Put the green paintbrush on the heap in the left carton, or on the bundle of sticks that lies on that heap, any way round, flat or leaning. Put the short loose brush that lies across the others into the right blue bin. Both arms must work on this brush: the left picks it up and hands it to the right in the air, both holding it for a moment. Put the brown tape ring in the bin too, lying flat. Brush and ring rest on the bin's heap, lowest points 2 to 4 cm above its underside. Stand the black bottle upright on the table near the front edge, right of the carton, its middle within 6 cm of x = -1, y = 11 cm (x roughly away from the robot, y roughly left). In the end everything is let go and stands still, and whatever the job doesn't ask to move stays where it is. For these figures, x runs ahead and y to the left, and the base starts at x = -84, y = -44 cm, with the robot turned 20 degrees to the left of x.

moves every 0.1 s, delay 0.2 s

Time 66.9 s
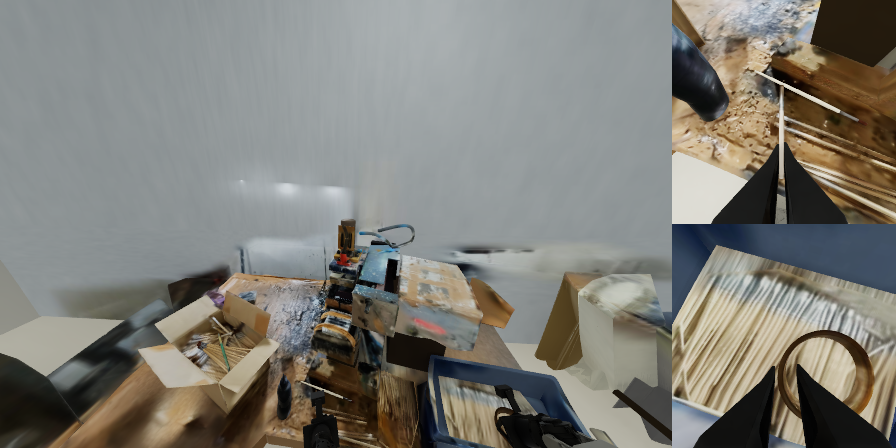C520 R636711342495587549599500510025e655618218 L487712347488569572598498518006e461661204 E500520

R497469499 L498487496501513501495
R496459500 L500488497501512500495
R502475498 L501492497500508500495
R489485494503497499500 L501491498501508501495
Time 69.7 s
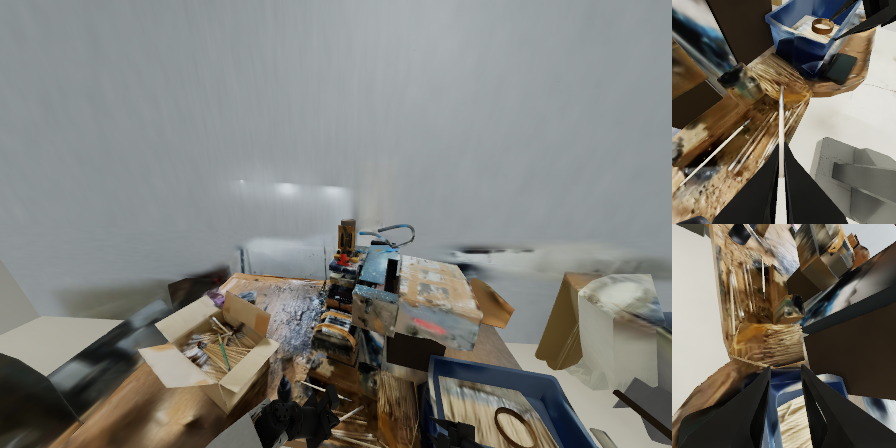C520 R565682329449551569530435570035e660612217 L502684332571564530538501408006e394636233 E500520

R464491497510484494500
R464490497510484494500
R464489498510485495500
R464490498510485495500
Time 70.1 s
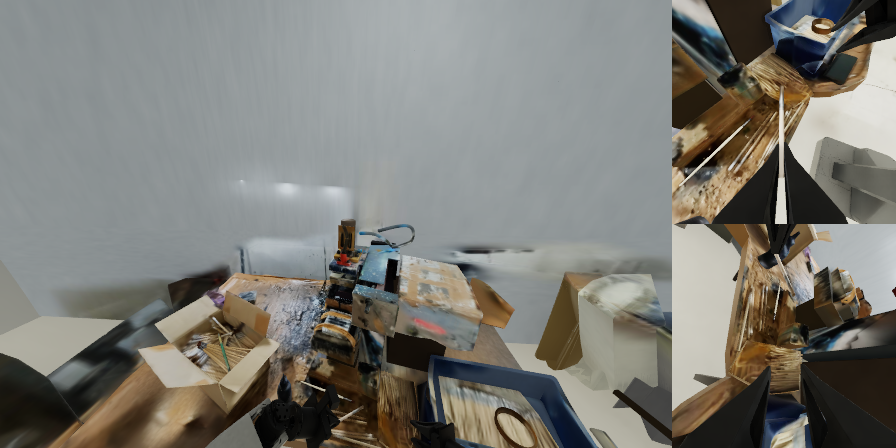C520 R551680327438548563508424565035e657616221 L502684332571564530538501408006e394636233 E500520

R464492498510485494500
R463495503509487495500
R465497507507489497500
R476499507504494499500
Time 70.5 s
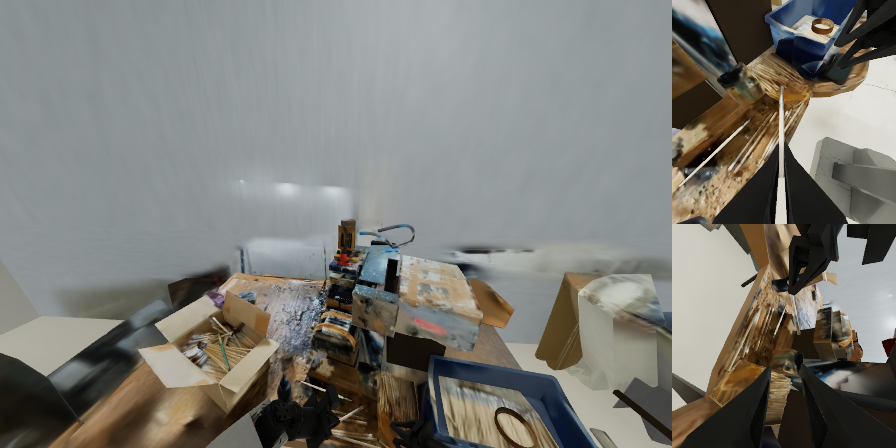C520 R536678324429545554487416553035e653621226 L502684332571564530538501408006e394636233 E500520

R483502508502498499500e485514506
R485505509
R487508508
R487504507
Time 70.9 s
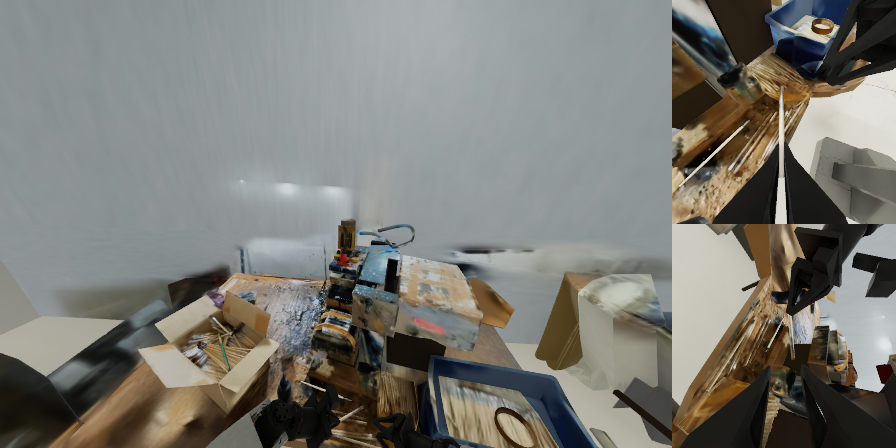C520 R527678327426544551481414547035e647626230 L502684332571564530538501408006e394636233 E500520

R490502507501499500500
R493502505
R494502504
R494502504
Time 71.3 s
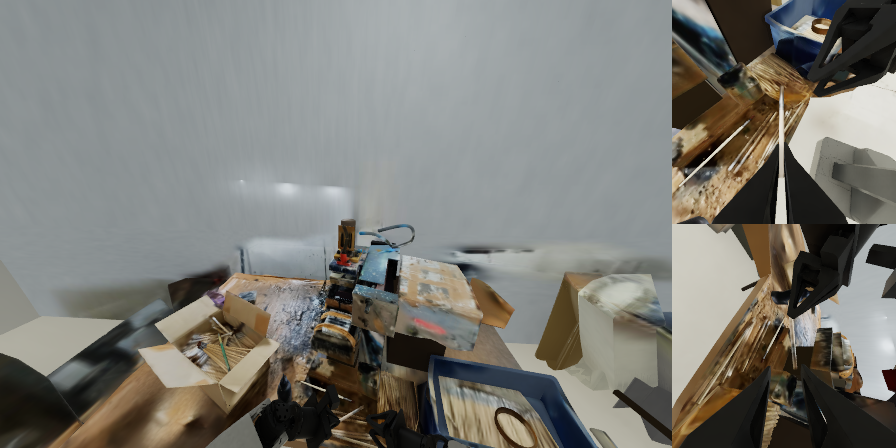C520 R523680330426544551481414547035e643631232 L502684332571564530538501408006e394636233 E500520

R493503504
R493502504
R496501502
hold
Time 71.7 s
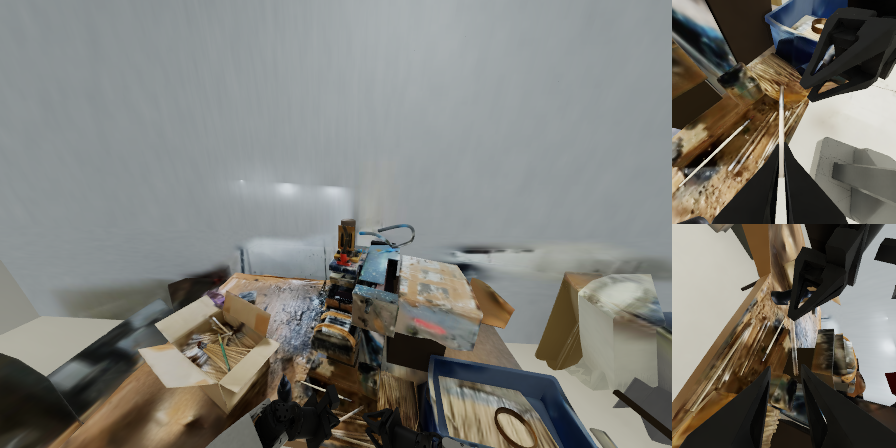C520 R520682331426544551481414547035e641632233 L502684332571564530538501408006e394636233 E500520

hold
hold
R494500505
R489501509
R487499511
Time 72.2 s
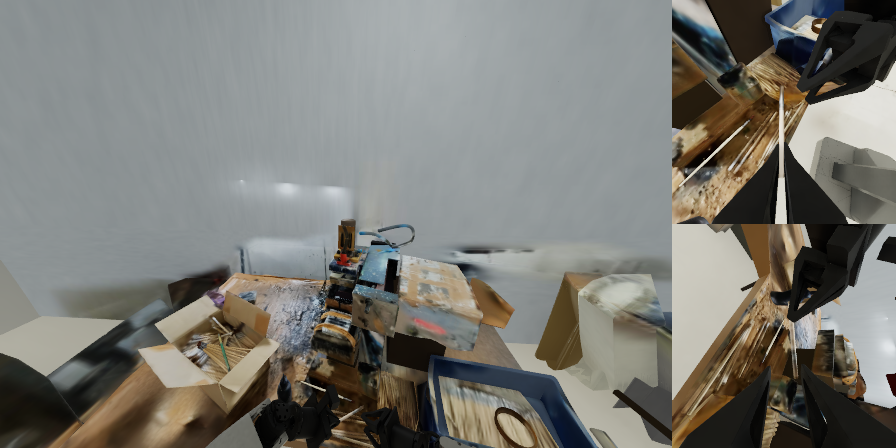C520 R520682332426544551481414547035e639633234 L502684332571564530538501408006e394636233 E500520

R491497507
R494499505
R494501505
R494501506
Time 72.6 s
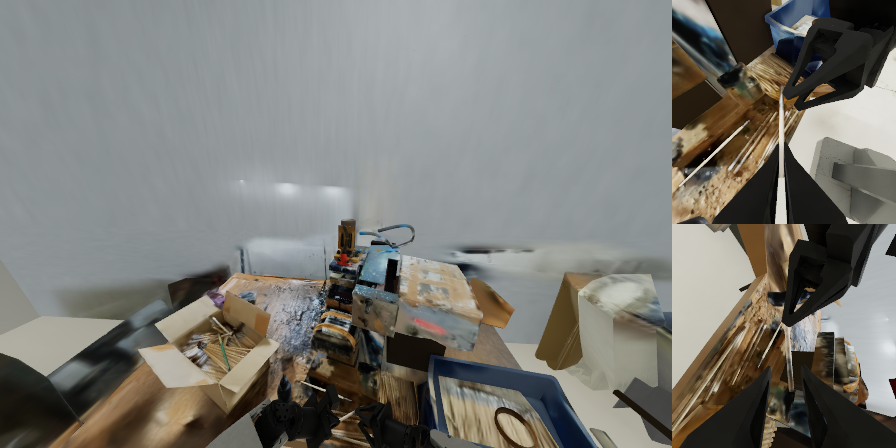C520 R516682335426544551481414547035e636636237 L502684332571564530538501408006e394636233 E500520

R492498505
R493498505500499501500
R494500505
R496500504
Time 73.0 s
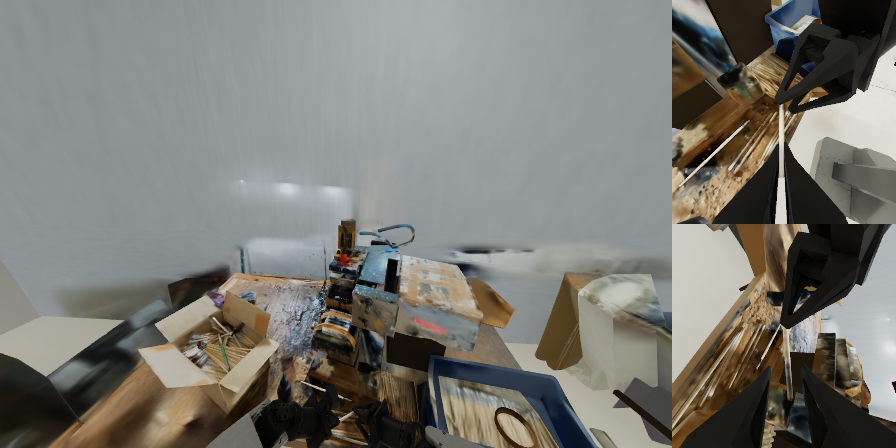C520 R514683336425544550481414547035e634637238 L502684332571564530538501408006e394636233 E500520

R498499502500500500465
R499499500500500500465
R500499500500500500479
R499499500500500500494
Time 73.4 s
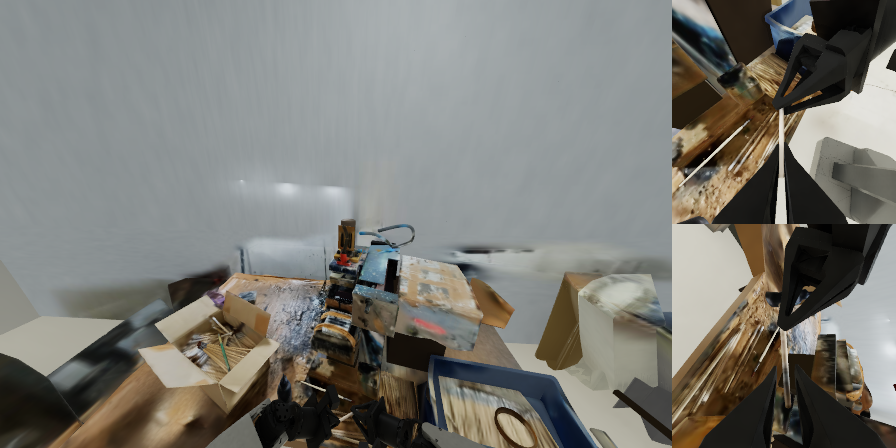C520 R512683338425544550480414546014e633638239 L502684332571564530538501407006e394636233 E500520

R499498501500500500495
R500498501500500501495
R500498500
hold
hold
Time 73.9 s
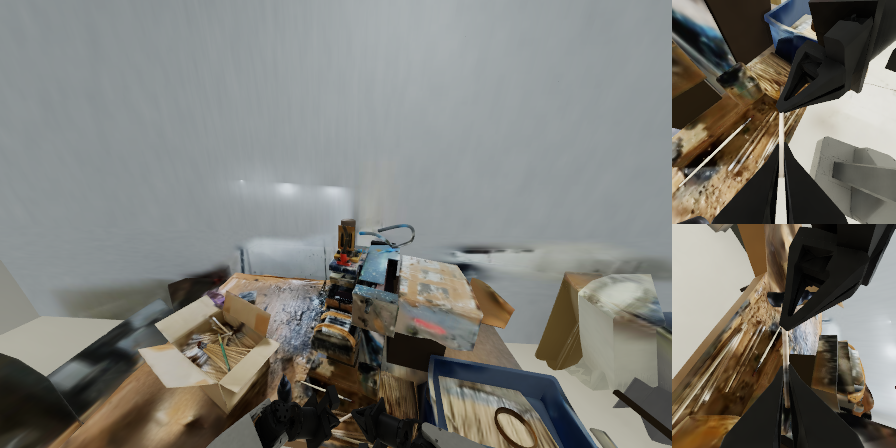C520 R512684337425544549480414546006e633638239 L502684332571564530538501407006e394636233 E500520

R499498500
R499498500
hold
R499498500
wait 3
L500499500500500500525
L500499500500500500525
L500499499500500500519
R502501499
R514500498495507501495 L491491496
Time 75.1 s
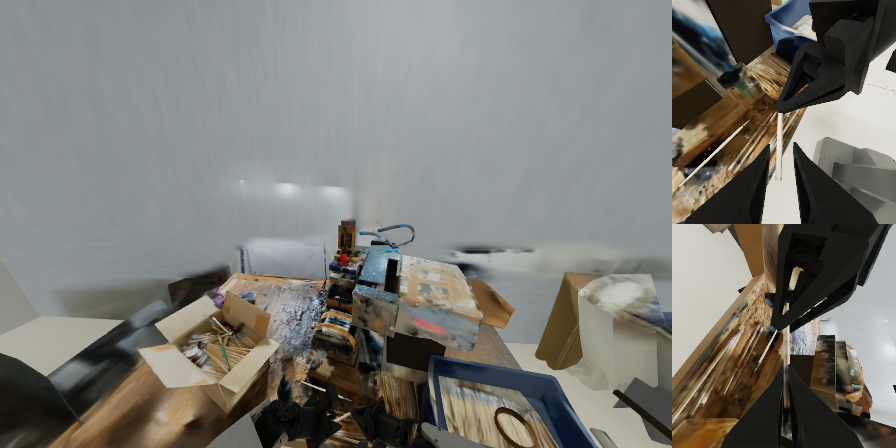C520 R512683338425543550481413546006e633638239 L502684332571564530538501408028e394635233 E500520

R527499497491513503495 L482483493
R533499494490515505495 L475479491
R536503491489515504495 L472481491
R534502492489516504495 L483490493
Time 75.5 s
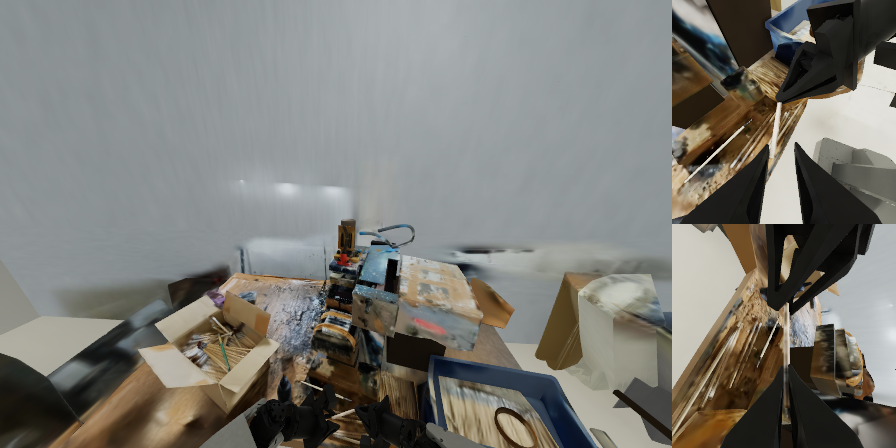C520 R517681338428543555491416554006e634637236 L499679331572563530538501408030e391633231 E500520

R532500492489515505495 L494498495
R531499492490515506495
R533501492489515505495
R534502491489515504495
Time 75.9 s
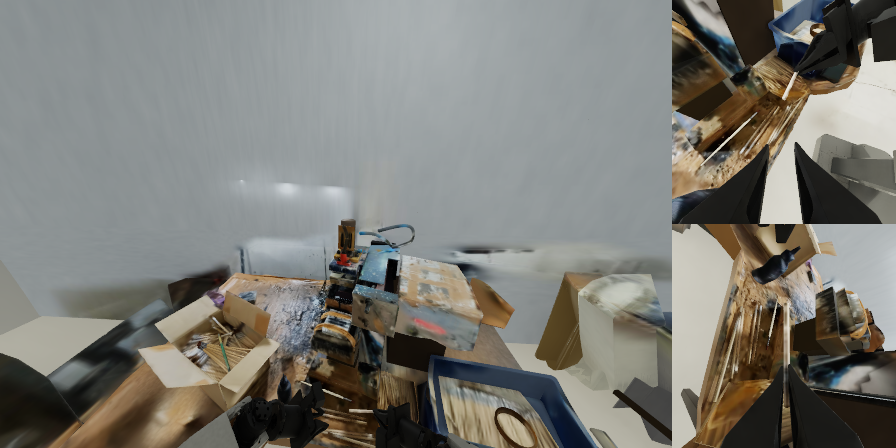C520 R530681337439548563511426566006e639635227 L493675329571564530538502408030e386629229 E500520

R533501492490515505495
R533500493490515505495
R534502493489515505495
R535501493489515506495
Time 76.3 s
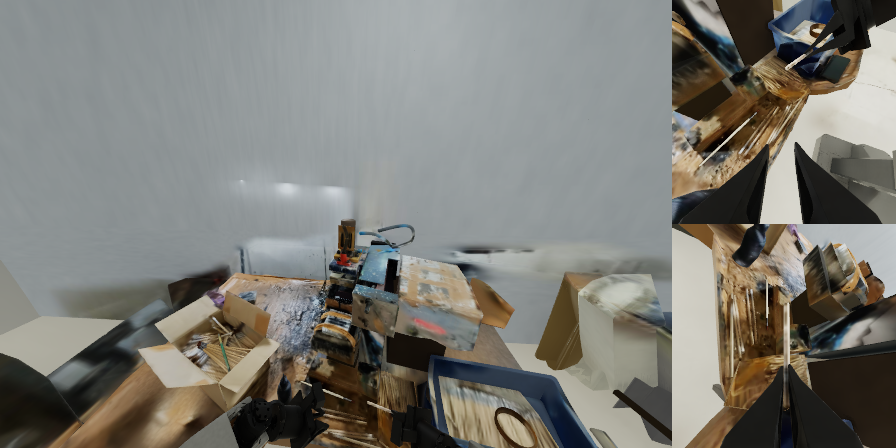C520 R544681336450553568532438572006e643633219 L493676329571564530538501408030e386629229 E500520

R536502494490515506495
R536503493490515505495e501497477
R535504493489515506495e499498478
R534504493489515507495
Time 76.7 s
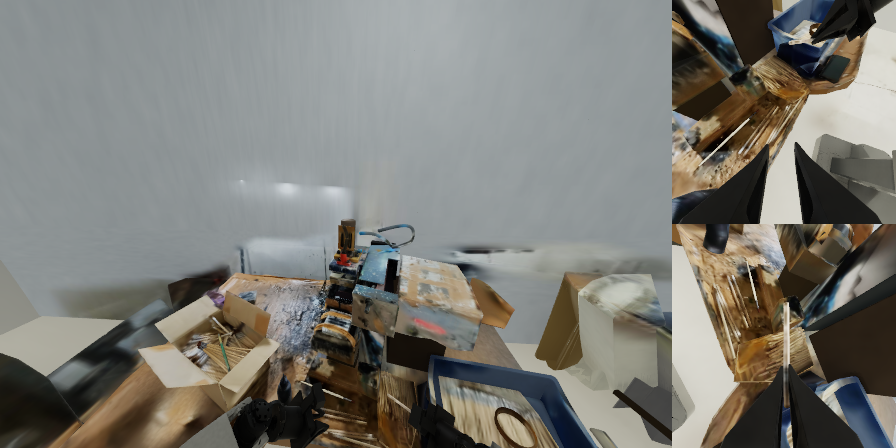C520 R559681336461559571553452570006e645631212 L493676329571564530538501408030e386629229 E500520

R533503495490514507495
R520503495494508504495
R521503496494509504495
R529503496492512506495
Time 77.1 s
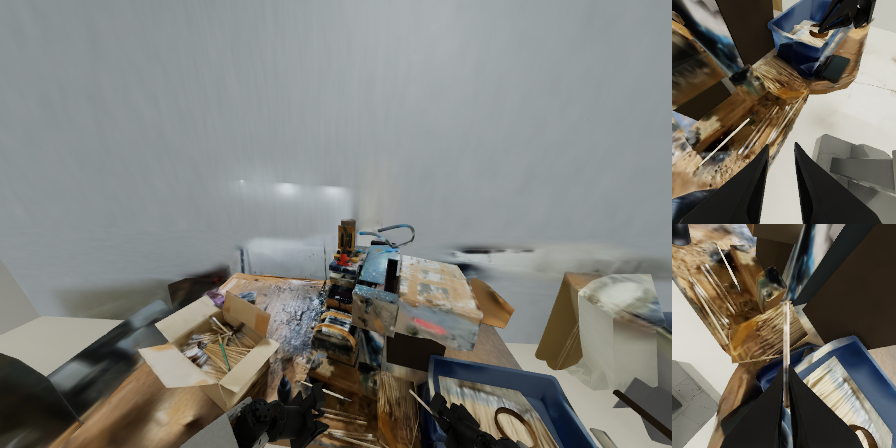C520 R573681336469565569571467563006e645630205 L493676329571564530538501408030e386629229 E500520

R523502497494509504495
R523504497494509503495
R528504496491512506495
R524503498494510504495
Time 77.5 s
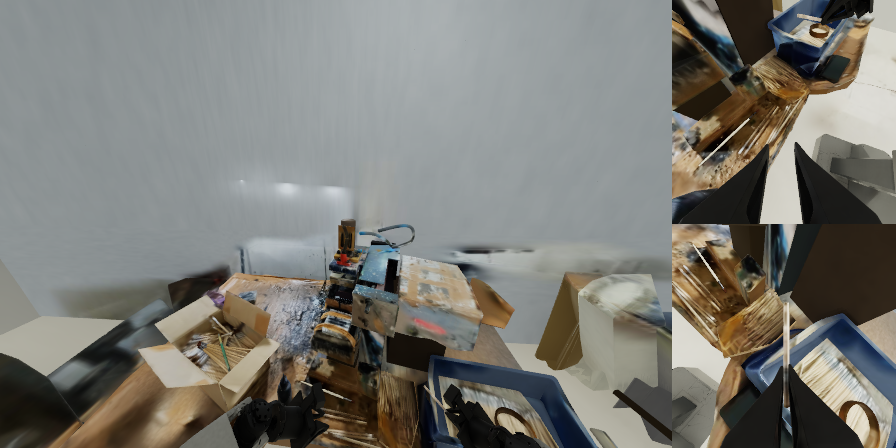C520 R583681336475569568580476555006e644630201 L493676329571564530538501408030e386629229 E500520

R524505499494510504495
R528506498491512506495
R522504499494509504495e501497499
R522506502495508503495e504496504
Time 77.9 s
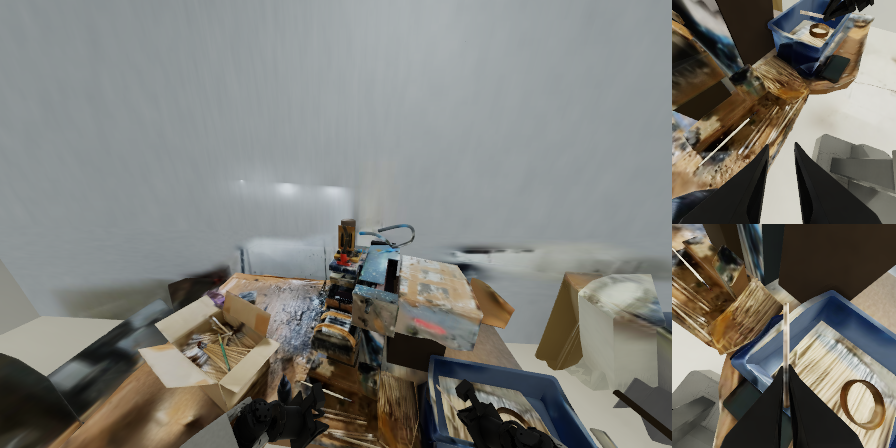C520 R593682335479574564589487543006e642632199 L493676329571564530538501408030e386629229 E500520

R527510503492509504495
R534515510492511503495
R531519515492511502495
R515512511495506502495e506496517
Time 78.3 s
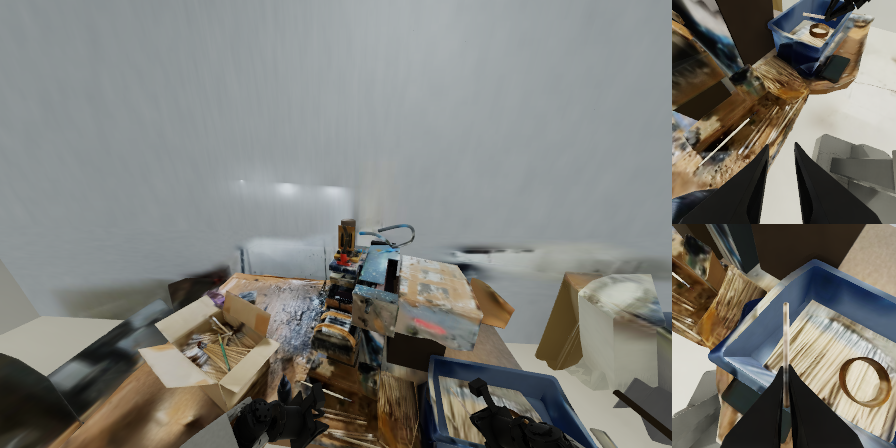C520 R604686336484579559595496531006e641633200 L493676329571564530538501408030e386629229 E500520

R509514514497503501495e511492521
R513519518497502499495
R521523523496504498495
R514522521497503499495e502498528
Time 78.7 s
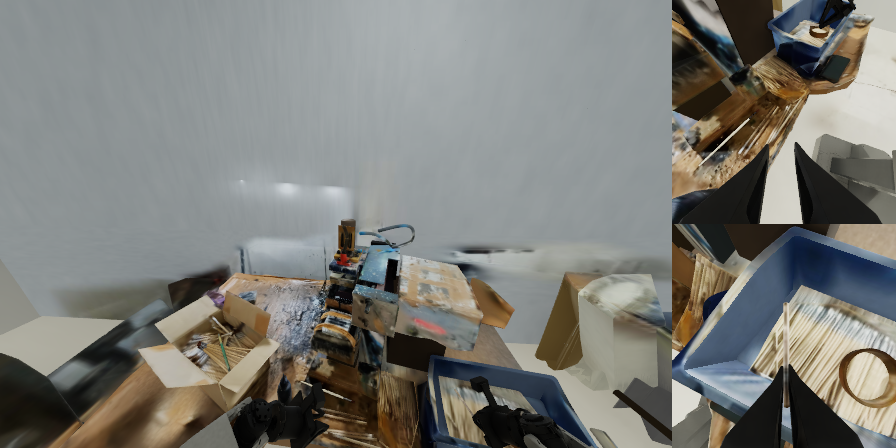C520 R609695339486584552597502524006e641634206 L493676329571564530538501408030e386629229 E500520

R507520517498501499495e506495525
R507516513498501499495
R513509515
R508505510e506493513
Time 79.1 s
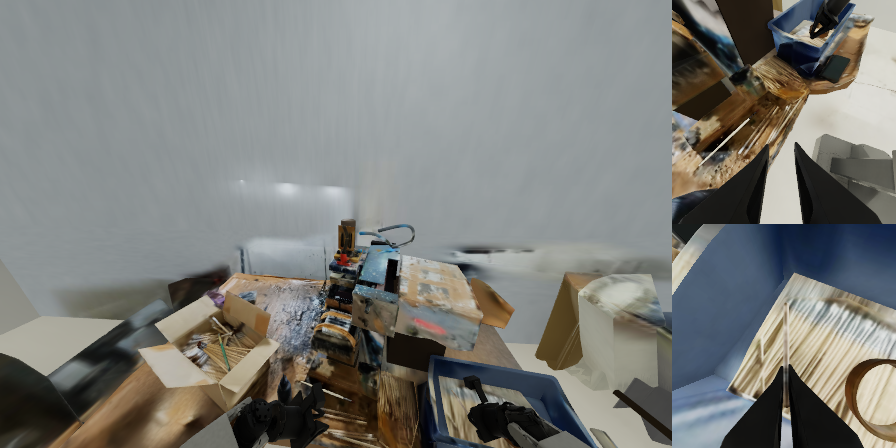C520 R612706345488587548598502521006e641635215 L493676329571564530538501408030e386629229 E500520

R502504506e508491510
R501507501
R505503504
R505505502
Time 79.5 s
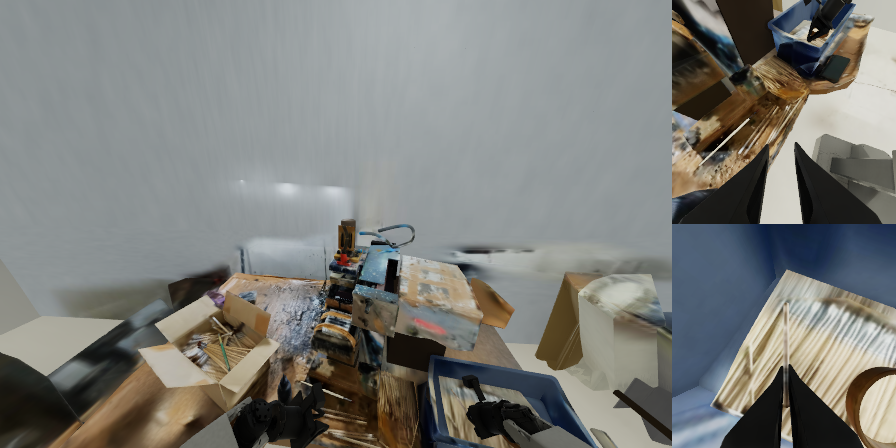C520 R613710348489587548598502519006e641634219 L493676329571564530538501408030e386629229 E500520

R501505502e507492508
R500506501e508491509
R505503503
R509499505
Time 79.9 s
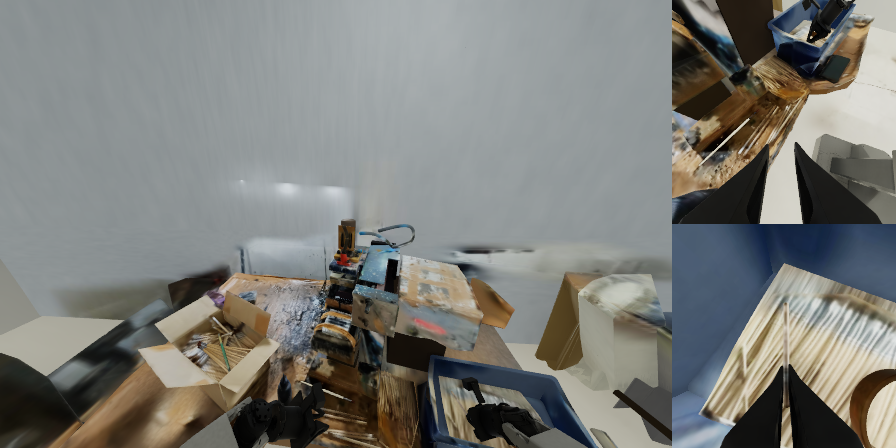C520 R612714347488587547598503520006e642633221 L493676329571564530538501408030e386629229 E500520

R504498503
R502497502
R502497501e504495503
R502497501
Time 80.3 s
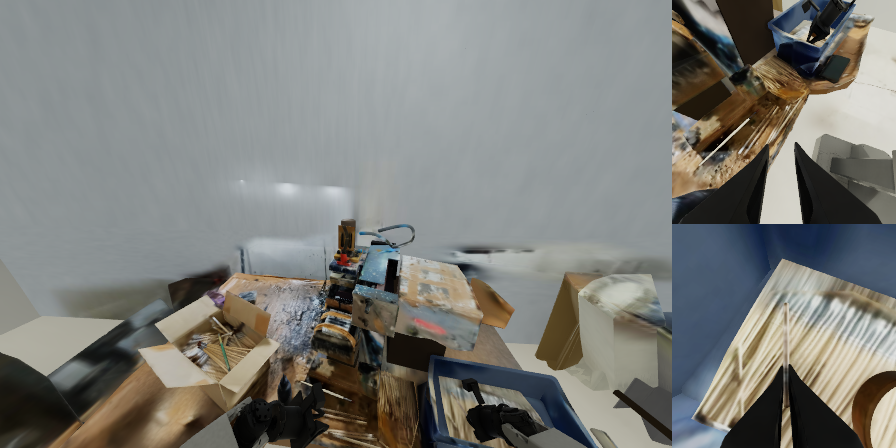C520 R614714348489587548598501519006e643632222 L493676329571564530538501408030e386629229 E500520

R503497502
R501498501
hold
hold
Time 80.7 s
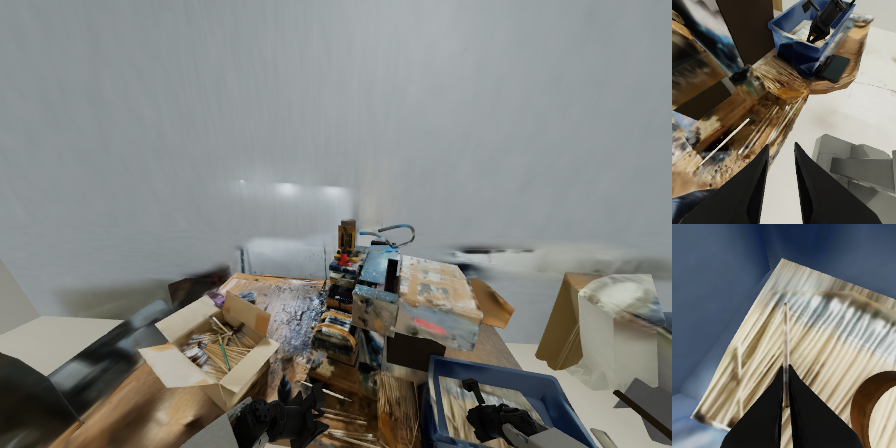C520 R614714348490587548598501520006e644631222 L493676329571564530538501408030e386629229 E500520

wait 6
R500499500499500500519
R500499500499500500519
R500498500500500500515
hold
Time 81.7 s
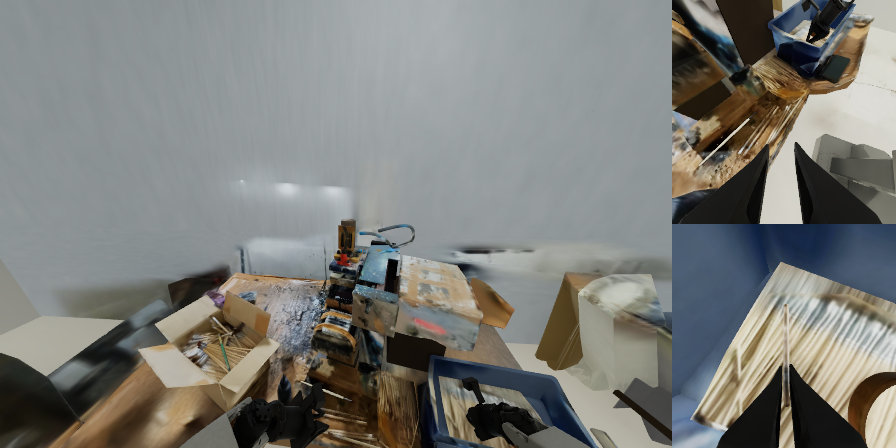C520 R615713349490587549598501519015e644631222 L493676329571564530538501408030e386629229 E500520

R500481497
R501460497
R501449493503499500500e527470490
R503450488505498500500e532463486
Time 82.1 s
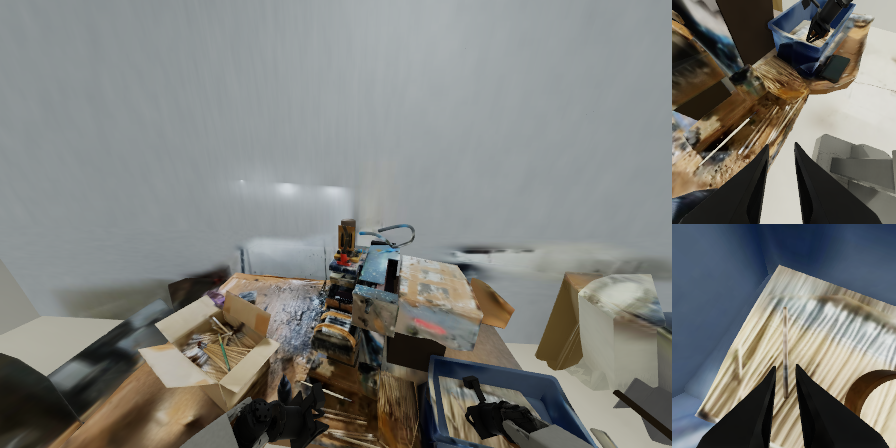C520 R615710349490587548598501519023e646629222 L493676329571564530538501408030e386629229 E500520

R505452483505498500500
R505456479504498500500
R501476485
R498496490e508487497
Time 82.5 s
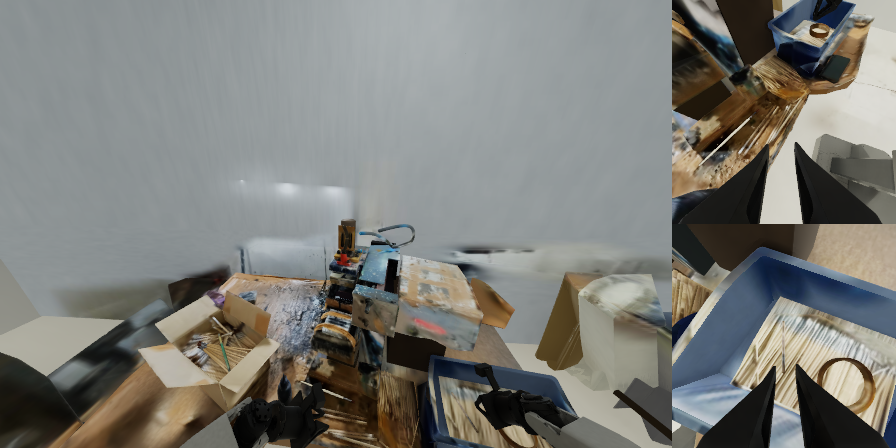C520 R617688346489583554598501519023e655618217 L493676329571564530538501408030e386629229 E500520

R498504496e502496501
R498501499
R500498501
R501497502
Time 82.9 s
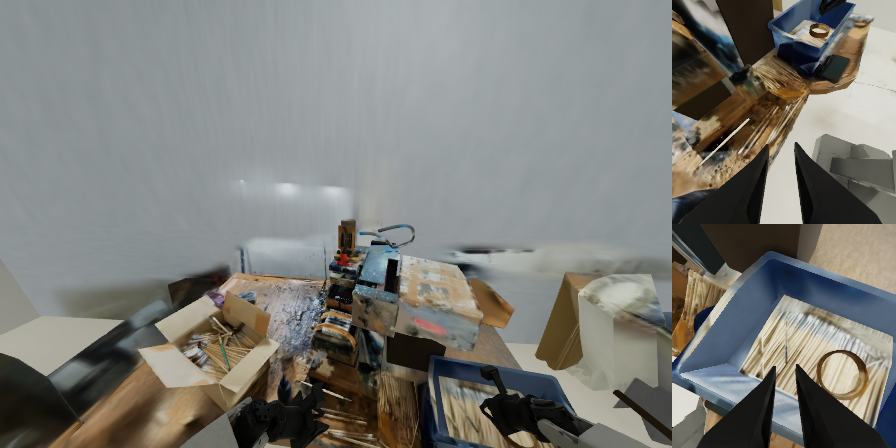C520 R616686342487583554598501521023e659613214 L493676329571564530538501408030e386629229 E500520

hold
hold
hold
hold
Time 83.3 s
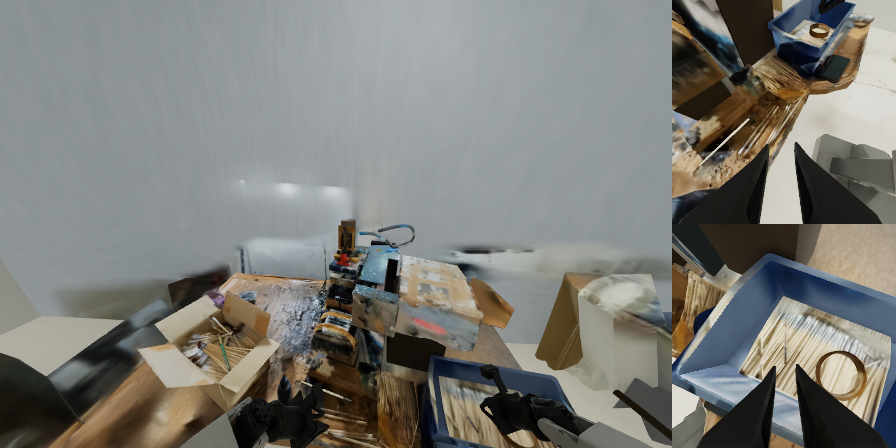C520 R616685342488583554598501521023e659613214 L493676329571564530538501408030e386629229 E500520

hold
hold
hold
hold
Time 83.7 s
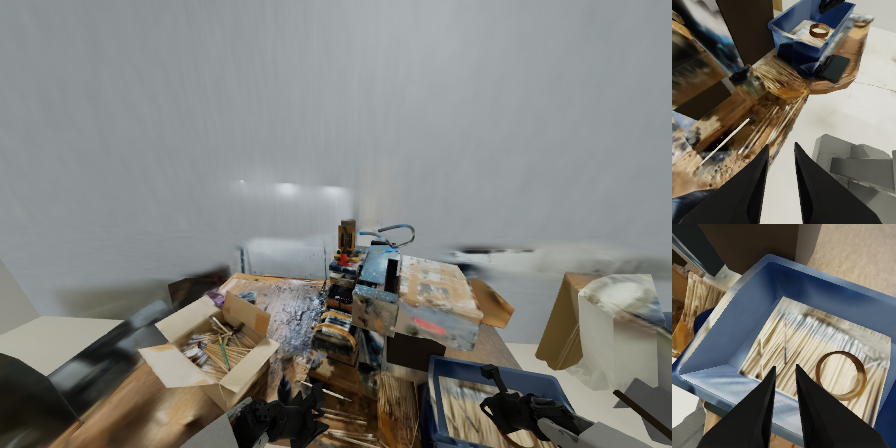C520 R616685343488583554598501521023e659613214 L493676329571564530538501408030e386629229 E500520

hold
hold
hold
hold
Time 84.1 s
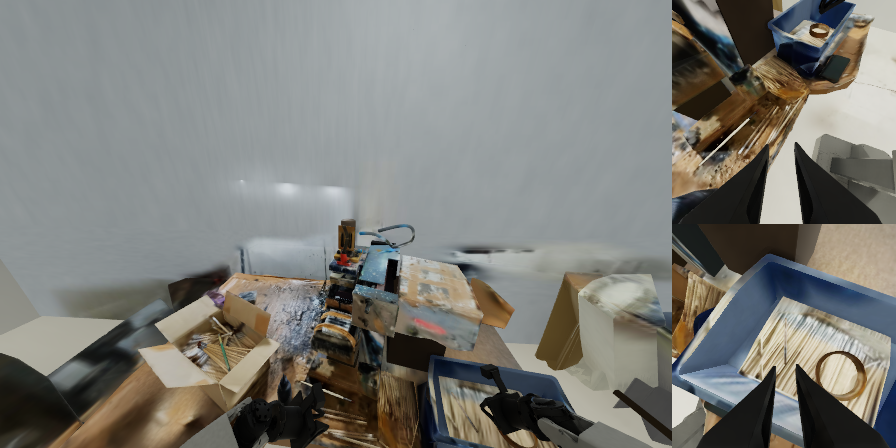C520 R616685343488583554598501521023e659613214 L493676329571564530538501408030e386629229 E500520

hold
hold
hold
hold
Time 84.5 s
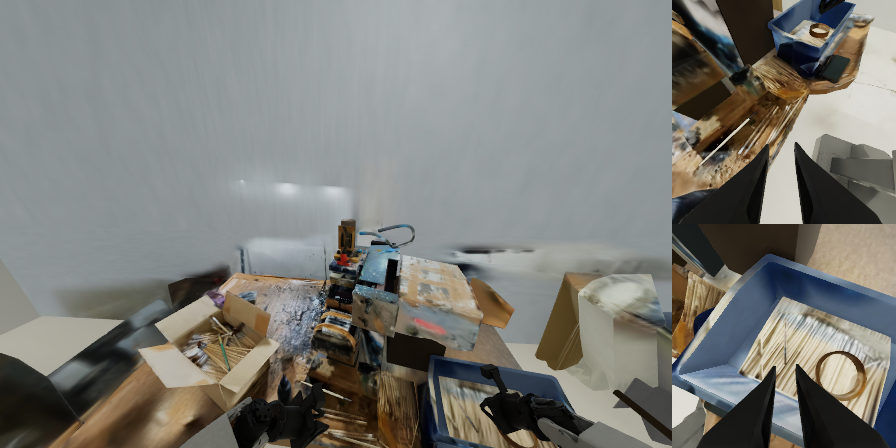C520 R616685343488583554598501521023e659613214 L493676329571564530538501408030e386629229 E500520

done
